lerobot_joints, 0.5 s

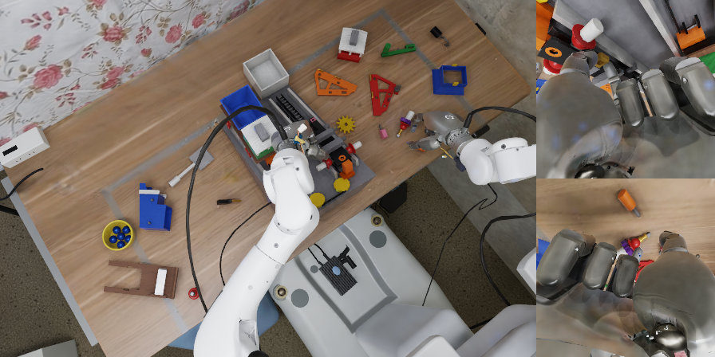R joints -72 -76 -14 -149 54 -77 -46, 369 -291 70, 5 18 -98, -62 78 11, 32, tips -63 -140 237, -59 -180 237, -29 -143 139, -8 -143 134, 11 -149 126. L joints 4 46 63 -125 8 51 -45, 462 -22 188, -41 -24 -88, 91 -6 -41, 12, tips -60 156 217, -60 177 219, -33 153 124, -12 156 120, 8 161 112. Camera 275 271 1205, 20 -14 -97, -58 -81 0
{"right_j1.pos": -72.4, "right_j2.pos": -76.2, "right_j3.pos": -13.8, "right_j4.pos": -149.0, "right_j5.pos": 54.0, "right_j6.pos": -77.4, "right_j7.pos": -46.3, "right_grip.pos": 33, "right_thumb_x.pos": -63.1, "right_thumb_y.pos": -140.0, "right_thumb_z.pos": 236.6, "right_index_x.pos": -58.6, "right_index_y.pos": -180.4, "right_index_z.pos": 236.9, "right_middle_x.pos": -29.1, "right_middle_y.pos": -142.8, "right_middle_z.pos": 138.9, "right_ring_x.pos": -8.3, "right_ring_y.pos": -143.4, "right_ring_z.pos": 134.2, "right_little_x.pos": 11.4, "right_little_y.pos": -148.9, "right_little_z.pos": 126.0, "left_j1.pos": 4.3, "left_j2.pos": 45.6, "left_j3.pos": 63.4, "left_j4.pos": -125.3, "left_j5.pos": 7.9, "left_j6.pos": 51.0, "left_j7.pos": -44.7, "left_grip.pos": 12, "left_thumb_x.pos": -59.5, "left_thumb_y.pos": 156.1, "left_thumb_z.pos": 217.2, "left_index_x.pos": -59.9, "left_index_y.pos": 177.5, "left_index_z.pos": 219.3, "left_middle_x.pos": -33.0, "left_middle_y.pos": 153.5, "left_middle_z.pos": 123.7, "left_ring_x.pos": -11.5, "left_ring_y.pos": 155.7, "left_ring_z.pos": 119.6, "left_little_x.pos": 8.1, "left_little_y.pos": 161.4, "left_little_z.pos": 112.4}

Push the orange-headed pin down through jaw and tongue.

{"right_j1.pos": -81.0, "right_j2.pos": -80.9, "right_j3.pos": -14.1, "right_j4.pos": -151.1, "right_j5.pos": 48.0, "right_j6.pos": -79.0, "right_j7.pos": -49.7, "right_grip.pos": 36, "right_thumb_x.pos": -63.1, "right_thumb_y.pos": -140.0, "right_thumb_z.pos": 236.6, "right_index_x.pos": -58.5, "right_index_y.pos": -180.2, "right_index_z.pos": 236.8, "right_middle_x.pos": -29.1, "right_middle_y.pos": -142.8, "right_middle_z.pos": 138.9, "right_ring_x.pos": -8.3, "right_ring_y.pos": -143.4, "right_ring_z.pos": 134.2, "right_little_x.pos": 11.4, "right_little_y.pos": -148.9, "right_little_z.pos": 126.0, "left_j1.pos": 4.3, "left_j2.pos": 45.6, "left_j3.pos": 63.4, "left_j4.pos": -125.3, "left_j5.pos": 7.9, "left_j6.pos": 51.0, "left_j7.pos": -44.7, "left_grip.pos": 0, "left_thumb_x.pos": -59.8, "left_thumb_y.pos": 155.6, "left_thumb_z.pos": 217.4, "left_index_x.pos": -60.0, "left_index_y.pos": 177.7, "left_index_z.pos": 219.4, "left_middle_x.pos": -33.0, "left_middle_y.pos": 153.5, "left_middle_z.pos": 123.6, "left_ring_x.pos": -11.5, "left_ring_y.pos": 155.7, "left_ring_z.pos": 119.6, "left_little_x.pos": 8.1, "left_little_y.pos": 161.4, "left_little_z.pos": 112.4}
